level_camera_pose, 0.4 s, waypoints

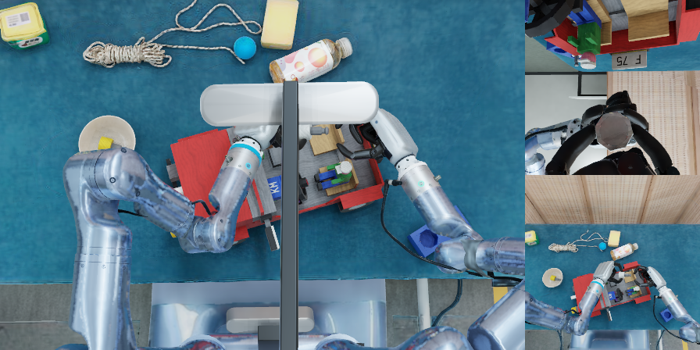R 142 1152 365, -100 7 0, -1 -7 100, 27, tips -31 99 111, -51 120 134, -53 87 95, -55 85 65, -70 83 53. L 74 1136 369, 90 43 -6, 7 1 100, 31, tips 21 99 116, 44 120 138, 38 76 82, 48 75 63, 62 70 51. Camera 1346, 0 97 25, 100 0 0
R535788341400507500499493600027t500500500i500500500m500500500r500500500l500500500 L519784342590543494507501600031t500500500i500500500m500500500r500500500l500500500

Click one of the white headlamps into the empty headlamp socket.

R536794343411539477465472589034t500500499 L488786346570571492512500599000t500500501
